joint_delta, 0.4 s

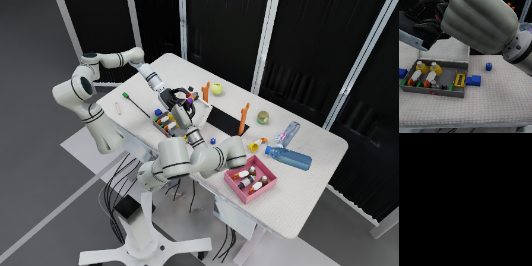R joints 57 -105 0 -71 -108 89 -94, 366 37 242, 91 34 -24, -22 88 42, 20, tips -15 98 107, -32 117 133, -29 87 77, -41 86 60, -60 81 54. L joints -42 -85 -62 -58 -140 72 86, 397 66 223, 60 -74 30, -12 -46 -88, 45, tips 19 90 118, 42 127 141, 36 84 80, 49 85 63, 64 81 53. Camera -328 -574 1150, 50 40 -77, 63 -78 0

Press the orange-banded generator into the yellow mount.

R500500500500500500500480t500500500i500500500 L476494500513501496488507t500501499i500499500
